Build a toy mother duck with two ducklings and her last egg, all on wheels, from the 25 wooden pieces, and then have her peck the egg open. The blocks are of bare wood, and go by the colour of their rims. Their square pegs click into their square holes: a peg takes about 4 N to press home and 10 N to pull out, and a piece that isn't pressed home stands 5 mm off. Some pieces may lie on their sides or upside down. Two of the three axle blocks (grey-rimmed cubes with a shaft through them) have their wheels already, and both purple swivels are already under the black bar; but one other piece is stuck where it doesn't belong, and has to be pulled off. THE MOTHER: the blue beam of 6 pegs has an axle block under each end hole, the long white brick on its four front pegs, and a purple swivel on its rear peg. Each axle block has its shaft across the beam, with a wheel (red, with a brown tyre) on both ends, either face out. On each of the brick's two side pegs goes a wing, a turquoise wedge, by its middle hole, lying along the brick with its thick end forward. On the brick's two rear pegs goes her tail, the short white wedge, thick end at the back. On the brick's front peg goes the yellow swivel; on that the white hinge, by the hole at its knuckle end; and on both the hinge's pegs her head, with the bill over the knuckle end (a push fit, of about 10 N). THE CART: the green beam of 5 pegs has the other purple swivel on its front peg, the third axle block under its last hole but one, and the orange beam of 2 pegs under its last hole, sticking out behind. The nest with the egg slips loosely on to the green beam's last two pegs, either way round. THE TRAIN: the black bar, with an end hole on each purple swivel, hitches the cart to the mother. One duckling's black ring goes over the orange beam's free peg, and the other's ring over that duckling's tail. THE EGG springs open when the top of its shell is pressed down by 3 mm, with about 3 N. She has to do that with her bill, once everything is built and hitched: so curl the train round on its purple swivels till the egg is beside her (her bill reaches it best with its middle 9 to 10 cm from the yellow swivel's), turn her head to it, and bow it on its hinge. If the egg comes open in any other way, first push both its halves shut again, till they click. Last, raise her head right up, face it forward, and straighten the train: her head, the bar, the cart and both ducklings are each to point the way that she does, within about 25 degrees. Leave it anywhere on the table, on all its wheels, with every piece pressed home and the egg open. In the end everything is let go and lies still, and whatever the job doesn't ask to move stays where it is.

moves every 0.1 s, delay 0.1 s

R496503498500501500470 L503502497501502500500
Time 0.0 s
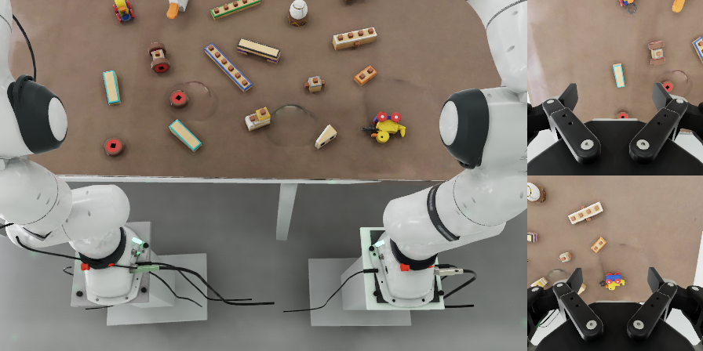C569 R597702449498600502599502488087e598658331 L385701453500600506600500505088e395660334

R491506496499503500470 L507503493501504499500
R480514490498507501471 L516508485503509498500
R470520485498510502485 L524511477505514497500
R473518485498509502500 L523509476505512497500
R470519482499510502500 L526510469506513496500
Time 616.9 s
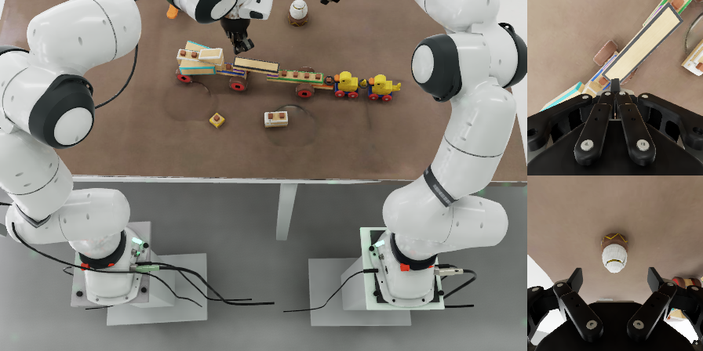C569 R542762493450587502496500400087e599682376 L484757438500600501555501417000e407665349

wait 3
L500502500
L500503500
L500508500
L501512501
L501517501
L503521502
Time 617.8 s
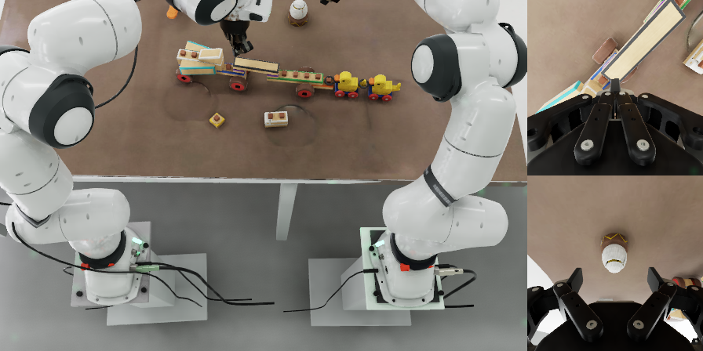C569 R542762493450587502496500400087e599682376 L483758437499600500555501416000e407665350

L504522503
L504521503
L505516503
L505511503
L504509503
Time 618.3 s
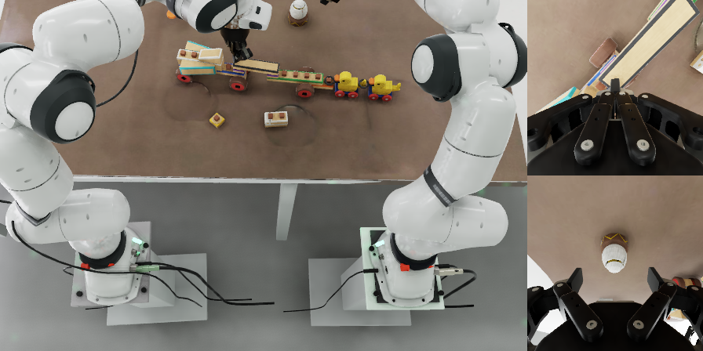C569 R542762493450587502496500400087e599682376 L483765437498600499554500416000e407666352

L504508502501499499500
L503508502
L503509502
L503511501500499499500
L503513501
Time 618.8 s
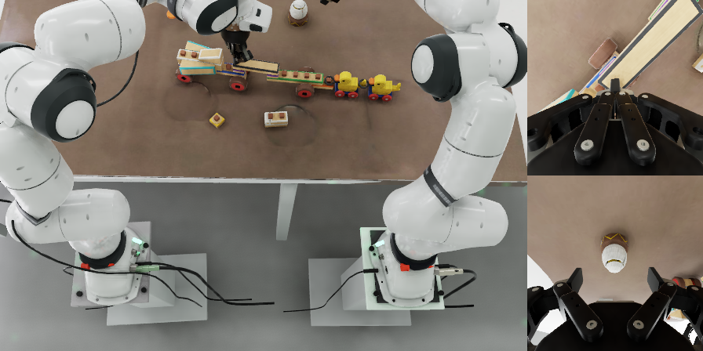C569 R542762493450587502496500400087e599682376 L483767437498600499554500416000e407667352

L503514500
L503515500499499499500
L503516499
L503517499
L502520498
L502522498498499499500
L502524497
L502527497
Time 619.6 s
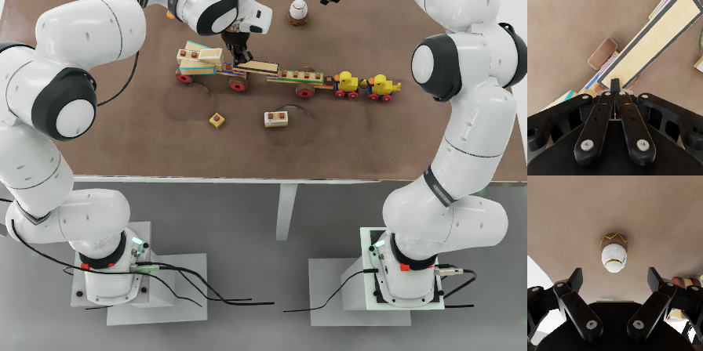C569 R542762493450587502496500400087e599682376 L483768437498600499554500416000e407667353

L502529496
L501531496497499499500
L501531496497499499500
L501531496497499499500
L501531496497499499500
L501531496497499499500
L501531496497499499500
L501531496497499499500
L501531496497499499500
L501531496497499499500
L501531496497499499500
L501531496497499499500
L501531496497499499500
L501531496497499499500
R498502501 L501516498498500499500
R497504501 L500501500500500500500
R497504501 L500499500
R493509502
R490514502
R486519503 L499495500
R483523503 L499491500
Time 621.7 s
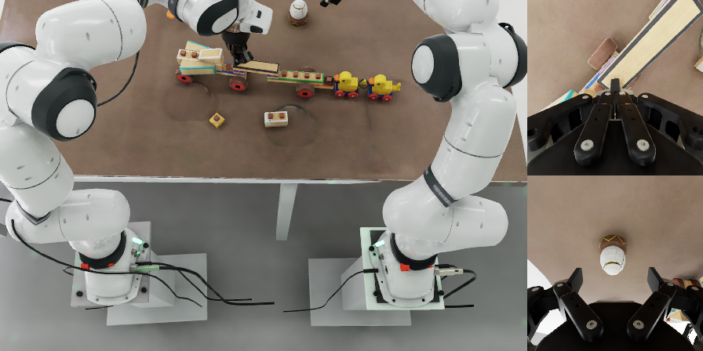C569 R542763492450587502495500400087e599682376 L483768437498600499554501416000e407667353

R484521505 L499479500
R487519506 L499468500
R491513507 L496458499
R494509507 L492452497
R495506507 L479458492
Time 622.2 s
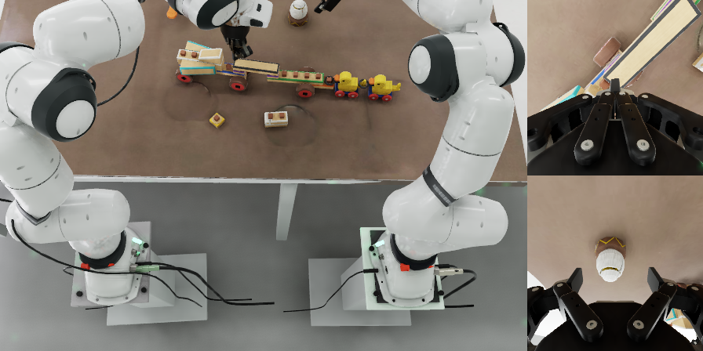C569 R538769491451587502496499400087e597683377 L482763439496600500555502416000e407666352

R495505507 L466465488
R495505507 L468477488
R495505506 L461487486
R495504506 L458495484
R496503506 L456498483
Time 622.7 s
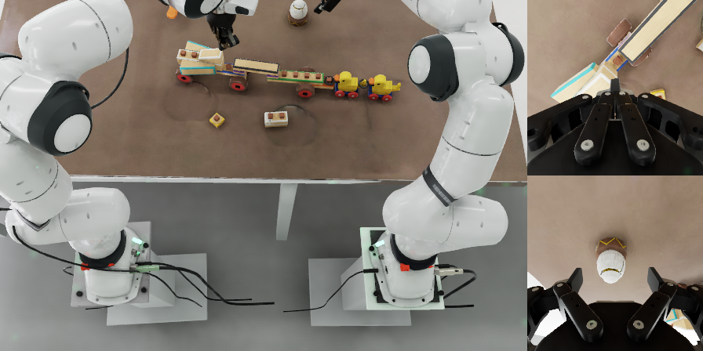C569 R538770492450587502495500400087e597683377 L473754439496600500554502416000e406663344

R497501505 L465498485
R498499505 L470497487
R499498503 L475497488502500497500
R500498501 L478498490502500497500
L480498491502500497500
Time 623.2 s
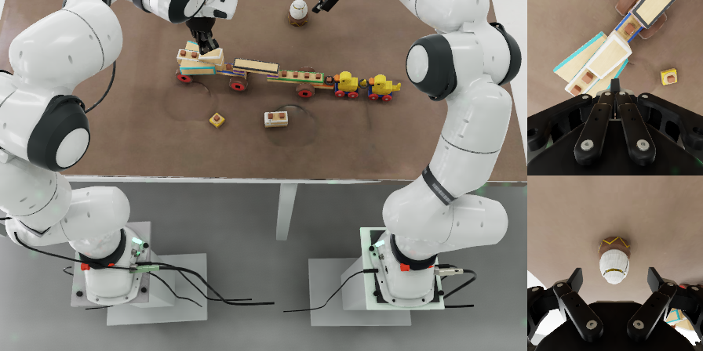C569 R537770493450586503495500400087e597685378 L460755436494600498554501416000e406661336

R501499498 L483497492502500496500
R501500498 L487497492502501496500
R501500498 L489497493502501496500
R501500498 L490496493502500496500
R501500498 L490496493502500496500
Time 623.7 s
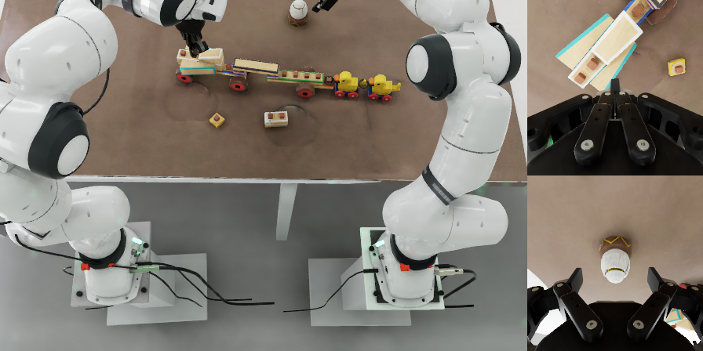C569 R537770494450586503495500400087e597685378 L455755435494600498554501416000e406660332

R501500498 L490496494502500496500
L493496494502500496500
L496496494502500496500
L499496495502500496500
L500496495502501496500
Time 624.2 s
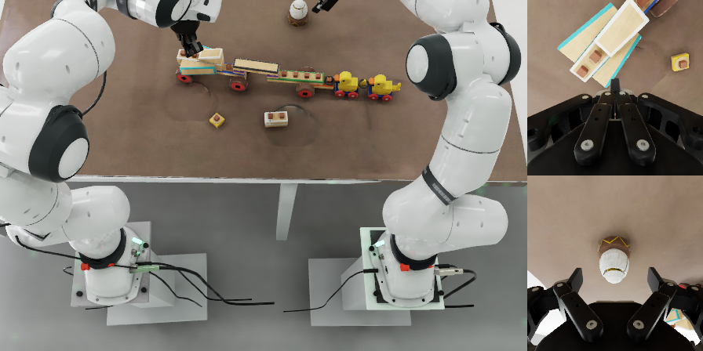C569 R537770493450586502495500400087e597685378 L452755435494600498554501416000e406660330

L501496495502501496500
L500496495502500497500
L499497496
L500498497
hold
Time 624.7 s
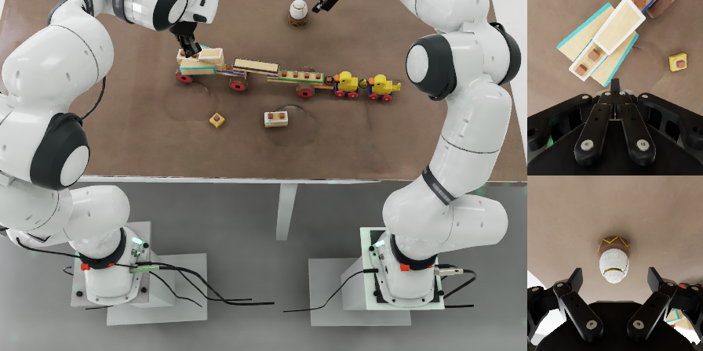C569 R537770493450586502496500400087e597685378 L451754433497600499554501416000e406660327

L502501500
L503502501
L503502502
L503501502
L502501502
L502501502
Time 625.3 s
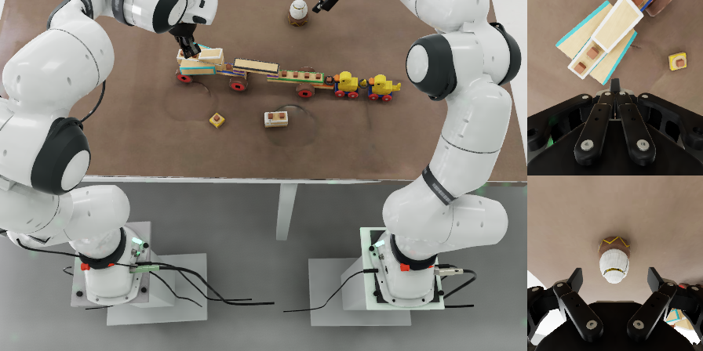C569 R537770493450586502496500400087e597685378 L451754433497600500554502416000e407660325

L502501502
L502501502
L502501502
L502501502
L502501502
L502501502
L502500502
L502500502
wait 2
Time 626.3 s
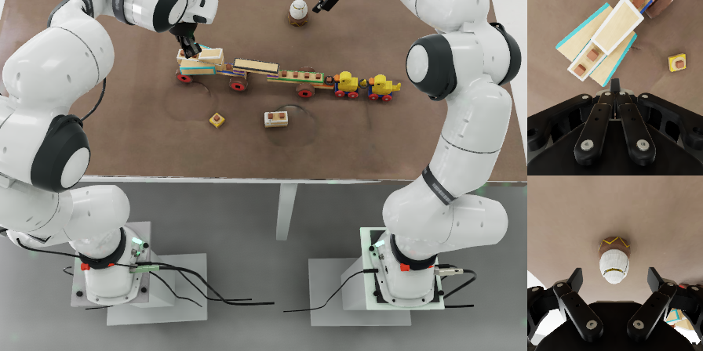C569 R537770493450586502496500400087e597685378 L452754433498600499554501416000e407660326

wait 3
R497504500
R495508500
R489518500
R483528500
R479537501
R478539504
R481534505
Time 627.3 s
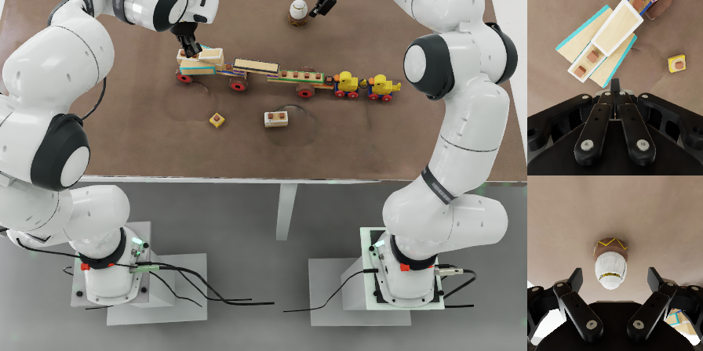C569 R534775492450587500497499400087e596686380 L452754434498600499554501416000e407660327

R484529506
R488523506
R489520507
R490517507
R491517507
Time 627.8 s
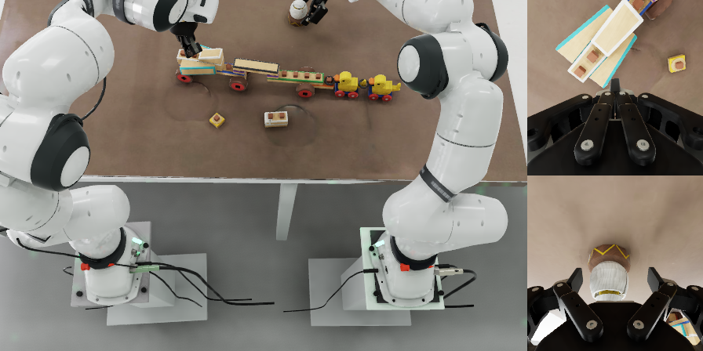C569 R530783492450586500497498400087e594690382 L452754434498600499554501416000e407660327

R492514507
R492514507
R492515507
R492515507
R493514507
